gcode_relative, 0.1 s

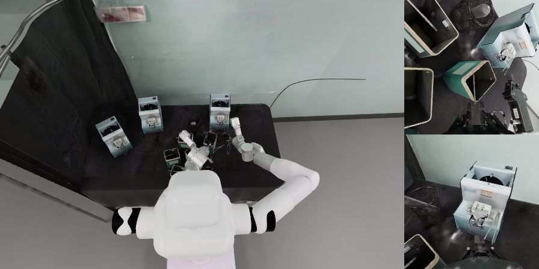R 573 -188 123, 84 33 -44, 37 -93 1, 0. L 439 -83 156, 60 -25 -76, 53 -59 61, 13. Camera -128 -20 1319, 48 -2 -88, -1 -100 1

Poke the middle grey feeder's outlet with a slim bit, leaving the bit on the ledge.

T1 G91 G1 X-2.4 Y3.3 Z2.2 A-0.4 B-0.1 C3.8 S0.0
T2 G91 G1 X0.0 Y0.0 Z0.0 A0.0 B0.0 C0.0 S14.0
